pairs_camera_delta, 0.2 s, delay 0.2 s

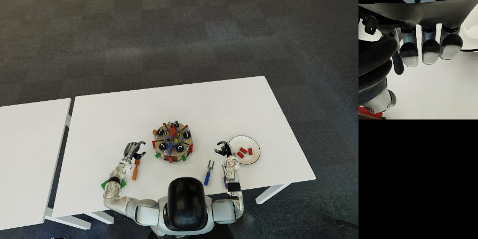R 209 155 1141, -74 -2 67, -51 67 -54, 30, tips -13 -75 136, -14 -118 134, 2 -82 86, 16 -84 82, 28 -86 76. L -191 157 1118, 76 1 64, -3 -100 5, 37, tips 14 72 137, 12 123 135, 17 82 84, 30 83 78, 44 87 71. Camera 1121, -2 -56 -83

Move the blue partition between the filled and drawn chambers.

R: position x=+0 y=+0 z=+0 rotation rx=-0.1 ry=+0.0 rz=+0.1 grip=+3 thumb thumb_x=+0 thumb_y=-1 thumb_z=+0 index index_x=+0 index_y=+1 index_z=+0 middle middle_x=+0 middle_y=+0 middle_z=+0 ring ring_x=+0 ring_y=+0 ring_z=+0 | L: position x=+20 y=+4 z=-21 rotation rx=+6.8 ry=-5.1 rz=+17.4 grip=-2 thumb thumb_x=+0 thumb_y=+0 thumb_z=+0 index index_x=+0 index_y=+0 index_z=+0 ring ring_x=+0 ring_y=+0 ring_z=+0
